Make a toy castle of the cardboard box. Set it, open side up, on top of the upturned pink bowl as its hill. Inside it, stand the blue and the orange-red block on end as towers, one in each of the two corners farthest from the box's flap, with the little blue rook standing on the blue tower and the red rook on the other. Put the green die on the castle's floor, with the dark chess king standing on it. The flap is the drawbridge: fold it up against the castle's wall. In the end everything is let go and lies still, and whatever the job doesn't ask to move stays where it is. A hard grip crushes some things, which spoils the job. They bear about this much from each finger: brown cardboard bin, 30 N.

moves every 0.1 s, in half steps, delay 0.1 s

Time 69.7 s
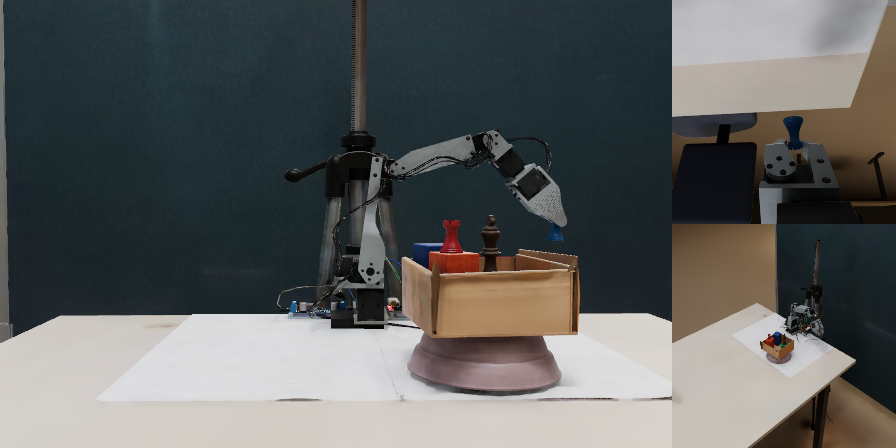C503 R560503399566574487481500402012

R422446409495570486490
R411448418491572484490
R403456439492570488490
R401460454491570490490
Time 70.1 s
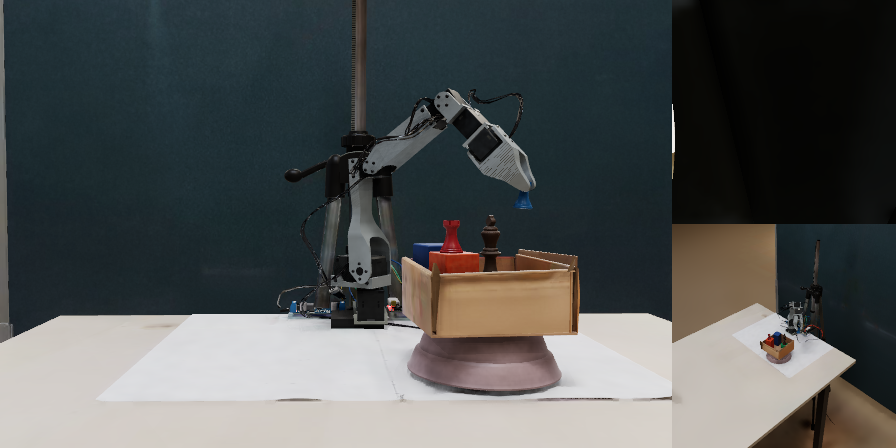C503 R541496381551573455433500426012

R413488462491566492490
R424516466490560495490
R443538475499544501490
R461542481501530501490
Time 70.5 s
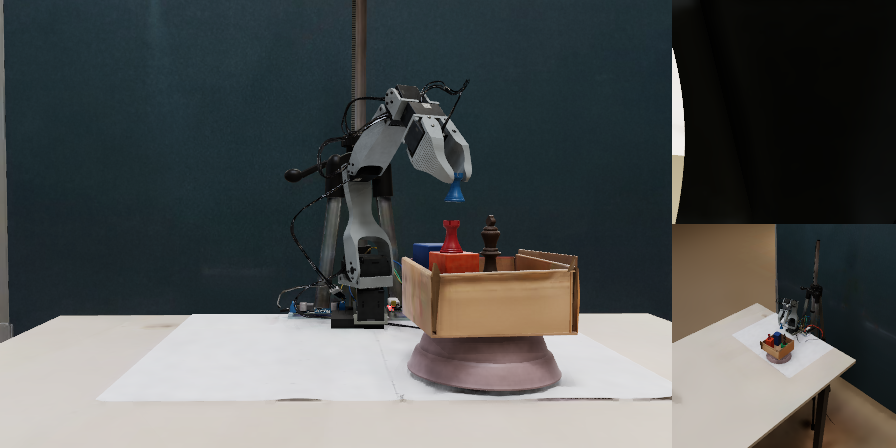C503 R525498373529569434408501461012

R481520490500514500490
R494500500
R497492500493500498490
R497492500493500498490
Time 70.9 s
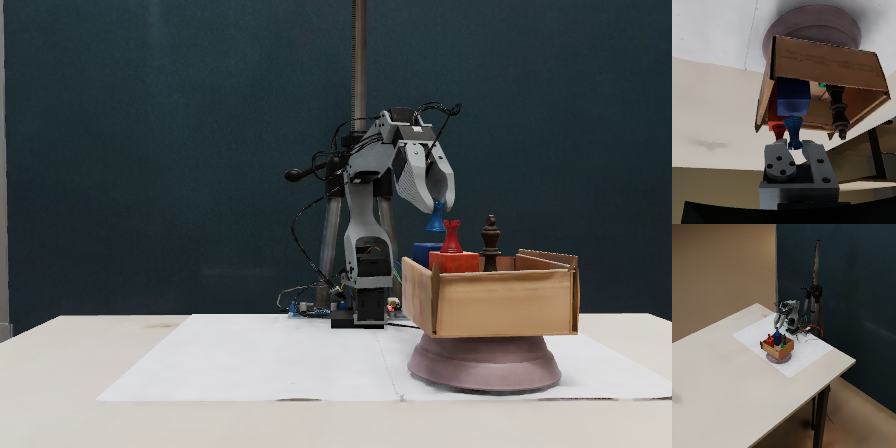C503 R523502372524571434406501467012

R499492501
R499490501494500500490
R500494500
R499494499
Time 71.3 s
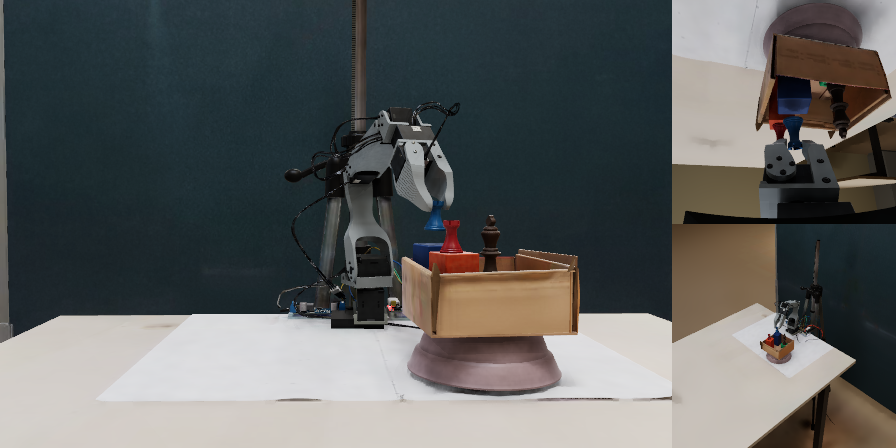C503 R523501372524571433406500467012

R500496500
hold
hold
R503512500500498500490
R506524500499496499490
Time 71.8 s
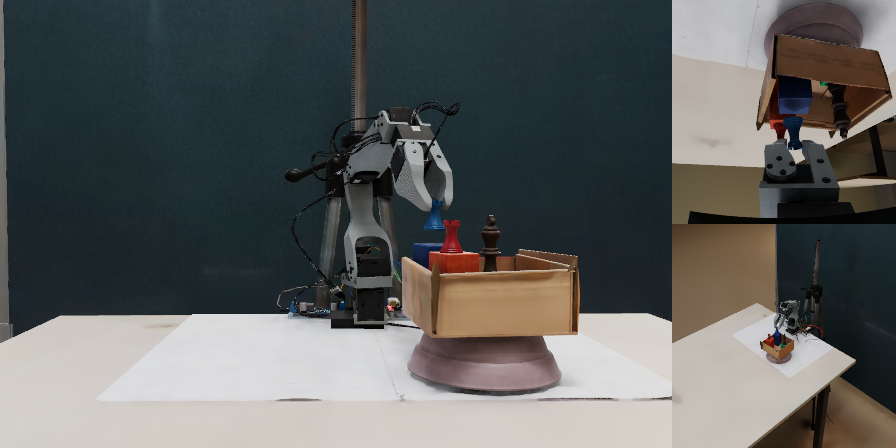C503 R523501371524568431406500467012

R503522503
R501514504
R501506501503498500514
R501506501503498500511
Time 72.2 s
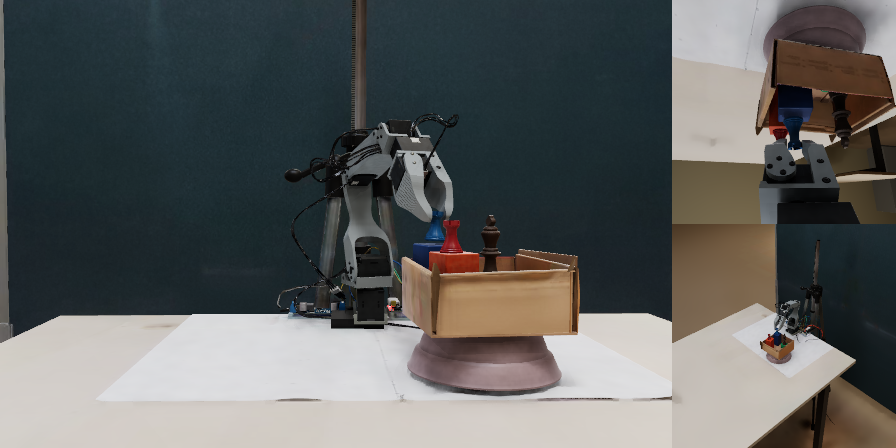C503 R523504372524569431406500467012

R503504500503498500509
R503504500
R501506501
R501504501
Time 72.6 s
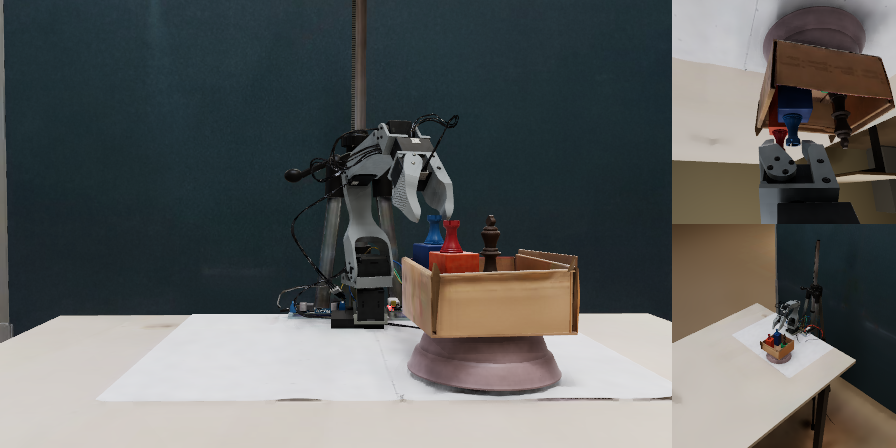C503 R523504372525569432406500466021

R501504501
hold
hold
hold
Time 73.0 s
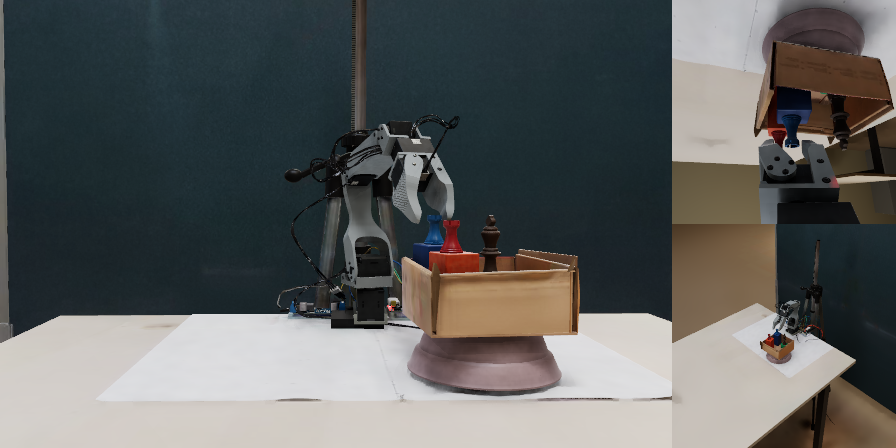C503 R523504372525569432406500466021

hold
hold
R501496501
R504492504497496500500
R499472511499496501500
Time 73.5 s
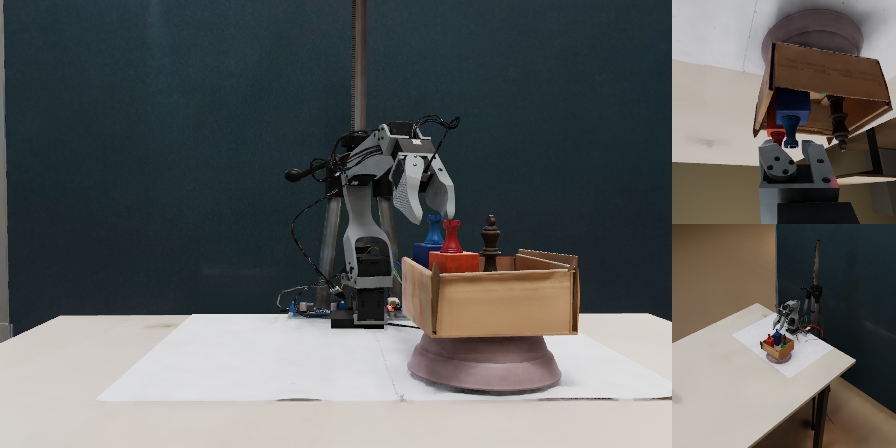C503 R524504372525570433406500465021

R496452517
R486450515481508493500
R472466517472516490500
R469474522472520493506
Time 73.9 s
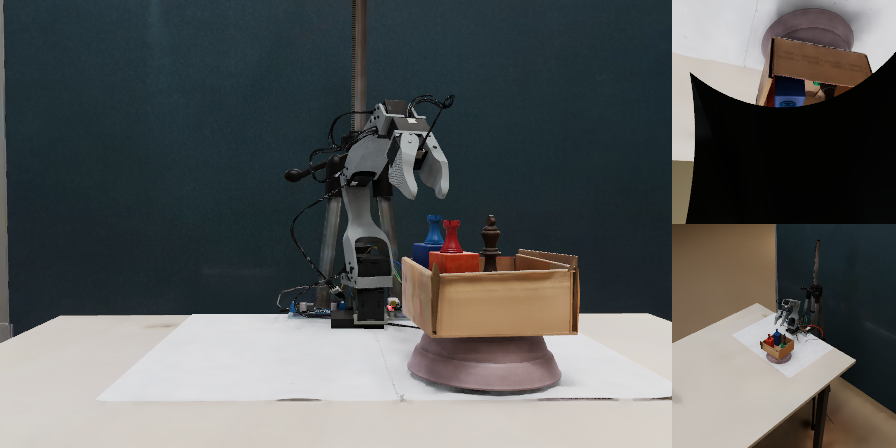C503 R521496376524564427405500468021

R473480524475518493506
R484488515486512496505
R493496504
hold
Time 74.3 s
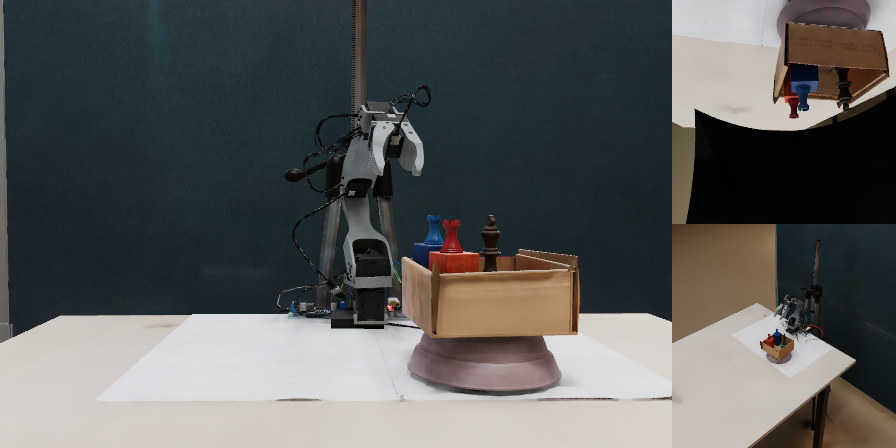C503 R517494379521555419403500475027

hold
hold
hold
hold
hold
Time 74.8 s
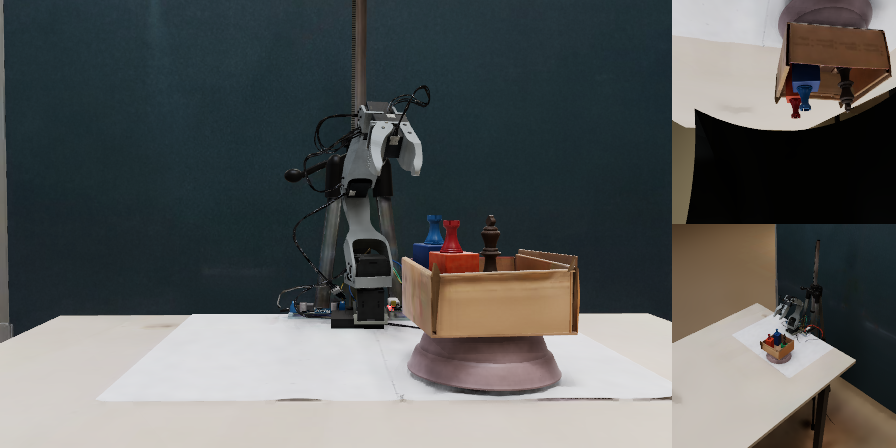C503 R517494379520555419403500476027

hold
hold
hold
hold
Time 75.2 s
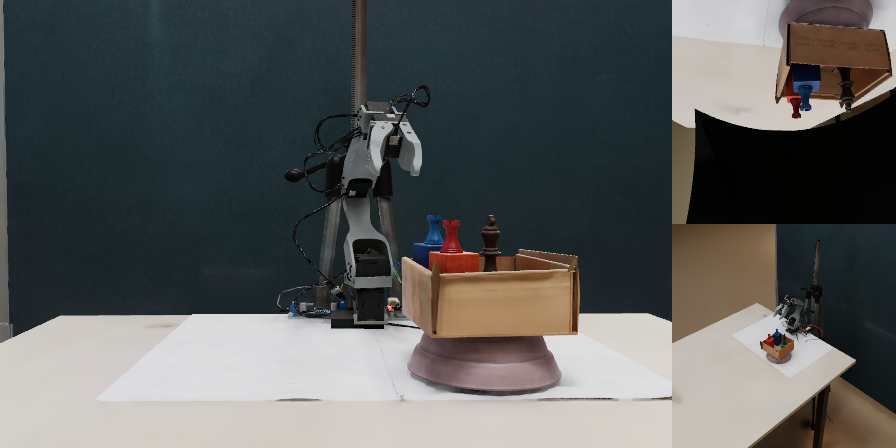C503 R517494379520555419403500476027

hold
hold
hold
hold
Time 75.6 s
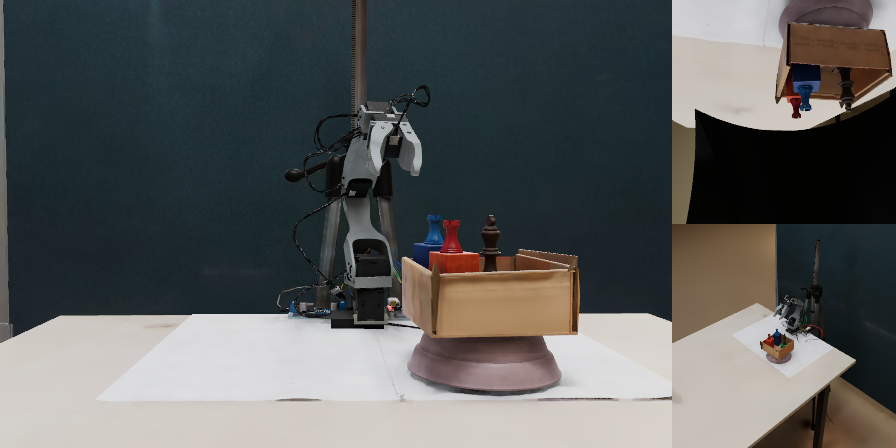C503 R517494379520555419403500476027

done
